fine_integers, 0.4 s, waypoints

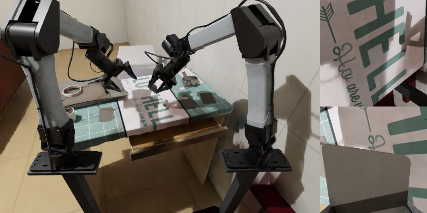R 310 25 106, 0 64 -77, 1 -77 -64, 45. L 329 146 117, 5 -63 -77, 10 -77 63, 91. Camera -353 16 521, 79 -2 -62, -2 -100 1
31036,2538,10632,-24441,-182,-59,4457,32868,14589,11736,24518,1468,192,9058

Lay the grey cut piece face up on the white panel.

28243,2893,6544,-28837,73,143,4054,28665,20164,9173,28542,2447,-186,9097
